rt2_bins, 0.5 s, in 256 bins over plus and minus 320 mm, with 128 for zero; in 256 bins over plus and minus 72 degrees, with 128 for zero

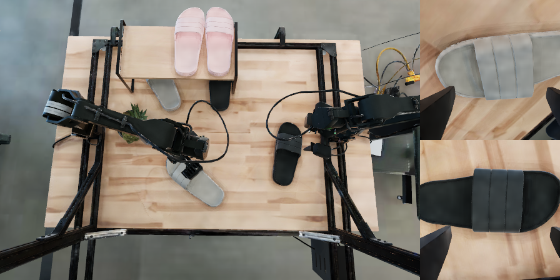R -37 -318 124, -15 33 -93, 95 -21 -23, 80. L -122 106 121, -22 -9 -97, -71 -67 22, 79. Camera -204 16 978, 18 0 -98, 1 -100 1

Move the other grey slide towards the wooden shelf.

0 128 128 128 128 128 128 0 124 128 129 128 128 139 0
